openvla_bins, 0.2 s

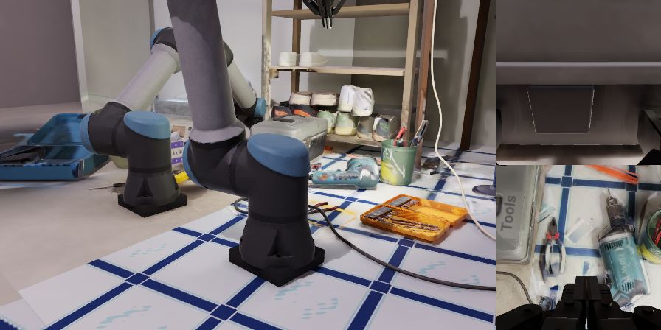R 227 -406 1199, 23 73 65, 89 12 -45, 1. L 123 -105 1776, 73 62 -28, -51 23 -83, 85. Camera 414, 0 -97 -26

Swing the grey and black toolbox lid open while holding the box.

128 128 128 128 128 128 0 129 128 128 128 129 129 254
